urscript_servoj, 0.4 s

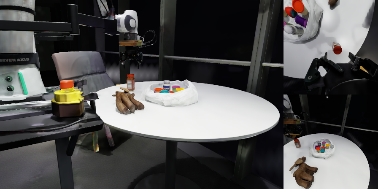R joints 24 41 11 -97 -12 138 -20, 562 374 145, 0 -1 -100, -87 50 0, 84. Camera 95 -754 296, 42 87 -26, 90 -43 0
servoj([0.4198, 0.7240, 0.1843, -1.6853, -0.2045, 2.4036, -0.3429])
rq_move(0)

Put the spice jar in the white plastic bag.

servoj([0.4283, 0.7184, 0.1802, -1.7097, -0.2074, 2.4294, -0.3141])
rq_move(1)
